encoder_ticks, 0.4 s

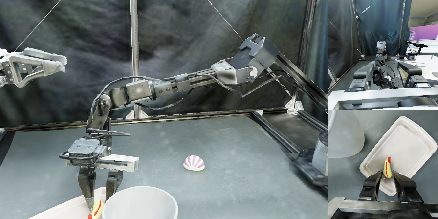R joints -5 51 -38 25 72 -80, -35 124 21, -40 13 -91, 36 93 -2, 24. L joints 1 -57 69 2 -19 -5, 7 173 317, -1 -99 11, -100 1 5, 62. Camera -592 82 454, 92 -16 -37, -17 -99 0
1992,2628,1614,2329,2868,1141,24,2063,1401,2836,2068,1833,1993,62

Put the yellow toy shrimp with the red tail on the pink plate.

1992,2627,1613,2331,2859,1140,0,2063,1401,2836,2068,1833,1993,62
